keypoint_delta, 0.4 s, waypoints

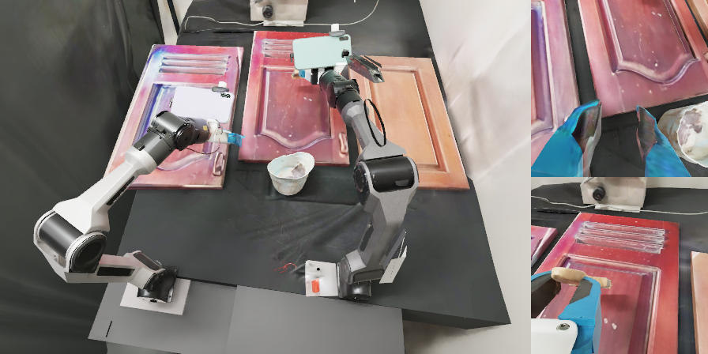R 132 675 769, -11 47 87, 99 1 12, 25. L -91 714 532, 33 76 55, 94 -20 -29, 29. Camera 883, -1 88 48, 100 1 0

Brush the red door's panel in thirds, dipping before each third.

R493537541503506496494505496 L500500500504500499496501501
